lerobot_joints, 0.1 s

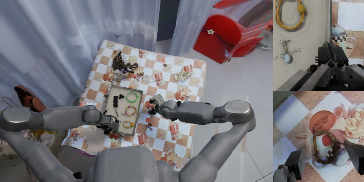R joints 19 40 -93 102 100 -22 25, 454 -159 30, 33 22 -92, 54 -84 -1, 62. L joints -34 -51 106 -109 -43 15 27, 310 77 76, -13 -38 -92, -96 29 2, 3. Camera 27 -32 1415, 37 -2 -93, -8 -100 -1
{"right_j1.pos": 18.9, "right_j2.pos": 39.6, "right_j3.pos": -93.3, "right_j4.pos": 102.4, "right_j5.pos": 99.7, "right_j6.pos": -21.6, "right_j7.pos": 24.6, "right_grip.pos": 71, "left_j1.pos": -33.9, "left_j2.pos": -50.6, "left_j3.pos": 105.9, "left_j4.pos": -108.5, "left_j5.pos": -43.5, "left_j6.pos": 15.1, "left_j7.pos": 26.7, "left_grip.pos": 3}

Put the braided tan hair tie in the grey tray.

{"right_j1.pos": 17.7, "right_j2.pos": 40.5, "right_j3.pos": -93.7, "right_j4.pos": 100.8, "right_j5.pos": 99.1, "right_j6.pos": -20.8, "right_j7.pos": 23.9, "right_grip.pos": 71, "left_j1.pos": -33.9, "left_j2.pos": -50.6, "left_j3.pos": 105.9, "left_j4.pos": -108.5, "left_j5.pos": -43.5, "left_j6.pos": 15.1, "left_j7.pos": 26.7, "left_grip.pos": 0}
